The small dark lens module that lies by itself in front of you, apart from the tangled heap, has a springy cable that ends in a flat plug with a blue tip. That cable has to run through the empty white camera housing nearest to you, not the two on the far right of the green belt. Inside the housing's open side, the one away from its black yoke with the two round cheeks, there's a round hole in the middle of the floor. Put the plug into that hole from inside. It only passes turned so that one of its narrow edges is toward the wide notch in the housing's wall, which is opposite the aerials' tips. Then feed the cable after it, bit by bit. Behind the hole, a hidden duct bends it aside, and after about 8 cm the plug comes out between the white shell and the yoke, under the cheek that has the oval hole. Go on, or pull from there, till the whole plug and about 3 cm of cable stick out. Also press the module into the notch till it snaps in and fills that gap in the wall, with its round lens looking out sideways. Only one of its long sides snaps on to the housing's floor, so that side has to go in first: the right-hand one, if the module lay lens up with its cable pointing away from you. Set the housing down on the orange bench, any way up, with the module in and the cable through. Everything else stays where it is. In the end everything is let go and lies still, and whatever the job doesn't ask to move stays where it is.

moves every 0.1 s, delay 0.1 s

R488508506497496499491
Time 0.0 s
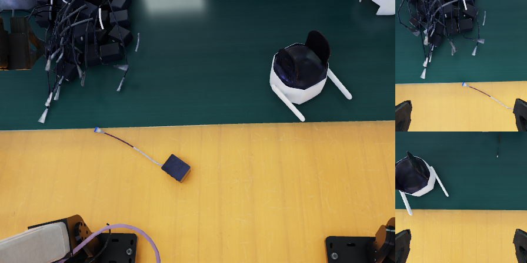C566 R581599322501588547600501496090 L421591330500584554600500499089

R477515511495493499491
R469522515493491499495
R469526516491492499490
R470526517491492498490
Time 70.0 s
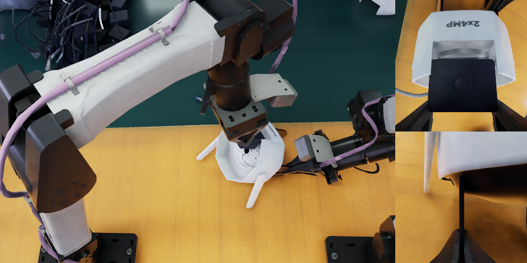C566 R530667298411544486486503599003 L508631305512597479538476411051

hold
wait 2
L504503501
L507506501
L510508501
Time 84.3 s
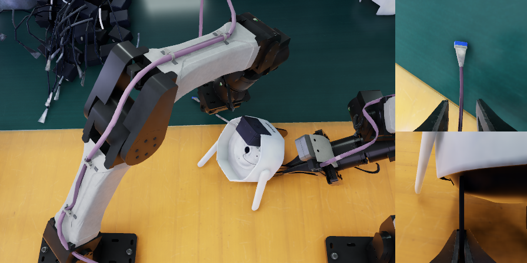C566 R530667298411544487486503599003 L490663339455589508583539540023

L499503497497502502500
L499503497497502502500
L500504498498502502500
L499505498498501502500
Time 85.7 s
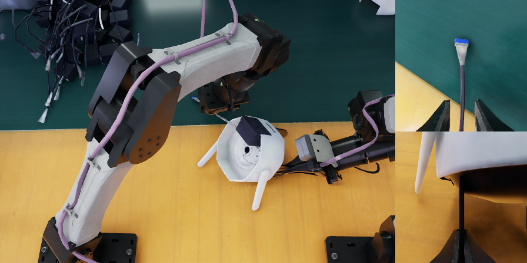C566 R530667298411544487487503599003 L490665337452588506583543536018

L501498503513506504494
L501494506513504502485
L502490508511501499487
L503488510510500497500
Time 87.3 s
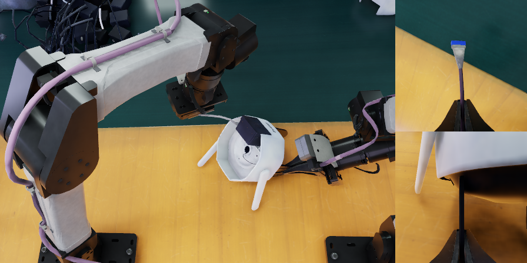C566 R530667298411544487487503599003 L481649329476597501588522542002

L511490481484498473499
L512489481484498472499
L512488481484497472499
L513487481484497472499
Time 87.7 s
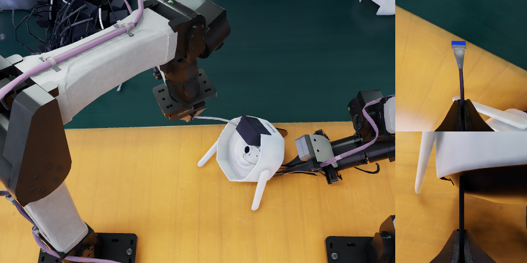C566 R530667298411544487487503599003 L481646325499599488589507545002

L515486481485498471499
L515486481485498471499
L515485481485498470499
L515484482486497470499
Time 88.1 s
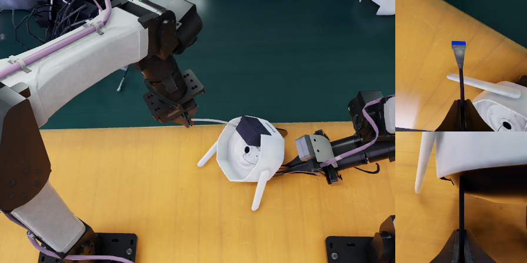C566 R530667298411544487487502599003 L481644320522594475586493551002

L516483482486497470499
L517481482486497470499
L517480483486497470499
L517480483486496470499
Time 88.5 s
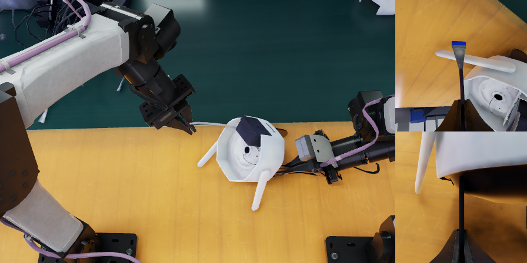C566 R530667298411544487486502599003 L483642316545582466580480557002

L517479484487495469499
L518478484487495469499
L518476485487495469499
L518475486487494468499
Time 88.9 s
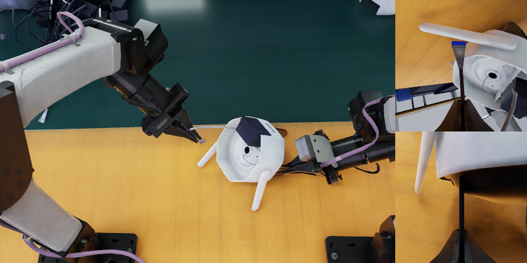C566 R530667298411544487486502599003 L486641311564565459571471565002

L517475487487494468499
L516476489488494470499
L515476494490494474499
L514481499493495477499
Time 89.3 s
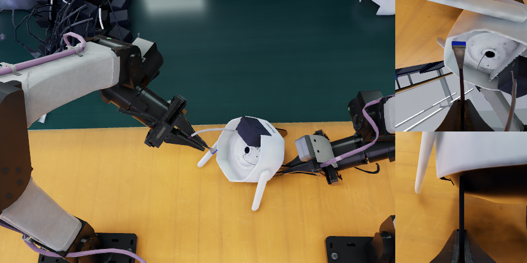C566 R530667298411544487486502599003 L489639306577546456561465572002

L514486502494495480499
L514490503494495481499
L514494503493496482499
L512495503492496485499
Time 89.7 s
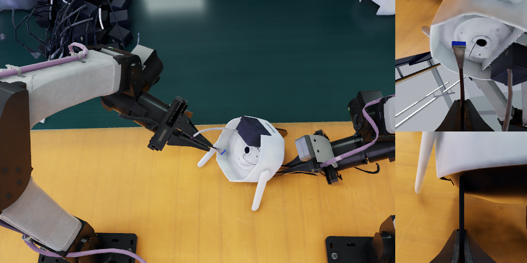C566 R530667298411544487486502599003 L491638306584536459554460574002

L510494503493497488499
L507493501494498490499
L506492502495498491499
L505493501495498492499
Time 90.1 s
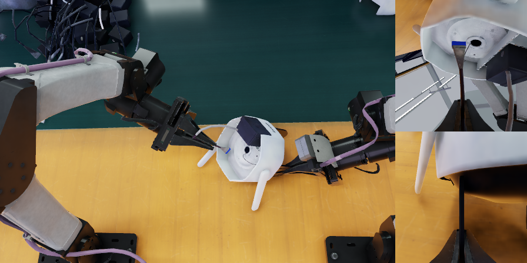C566 R530667298411544487487503599003 L492638307586531459551459575002

L505493501495498492499
L504494500495499493499
L503495500496499495499
L502495500498500497499
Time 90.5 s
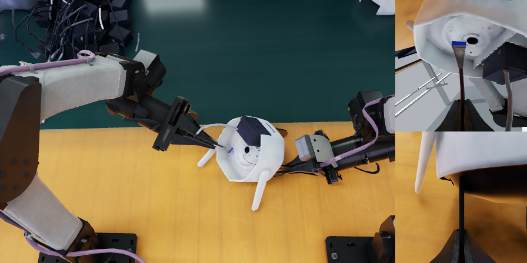C566 R530667298411544487487503599003 L493638307588526459548459578002

L501495500
L501497500
L500498500
hold
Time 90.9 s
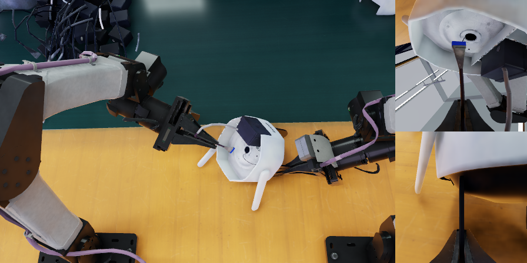C566 R530667298411544487487503599003 L494637307588524459547459578002

hold
hold
hold
hold
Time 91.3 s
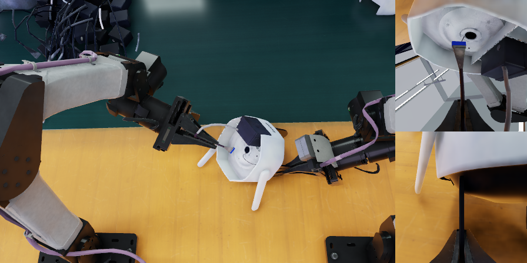C566 R530667298411544487487503599003 L494637307588524459547459578002

hold
hold
L504502500501504498499
L507503499501507496499
L507504498501507495499
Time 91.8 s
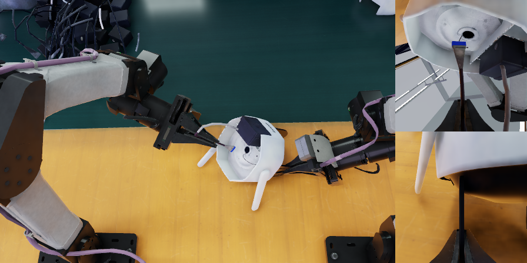C566 R530667298411544487487503599003 L495637308587523457549457576002

L506504494500507495499
L505501493500507495499
L506500495500508494499
L505500496499505496499
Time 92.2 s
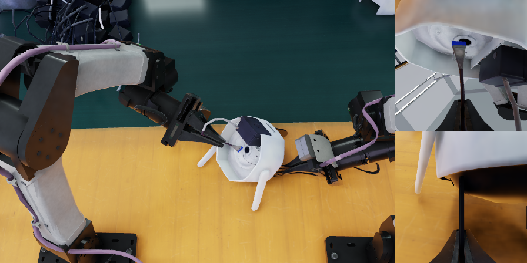C566 R530667298411544487487503599003 L498638308584520450553453570002

L504499496498503498499
L502497496
L502498498
L500499498
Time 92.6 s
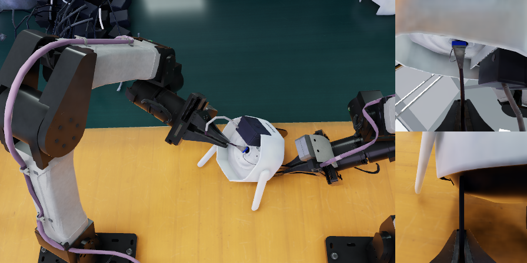C566 R530667298411544487487503599003 L499638308583518448554451569002

L500501498
L500501498
L500501498
L500501498
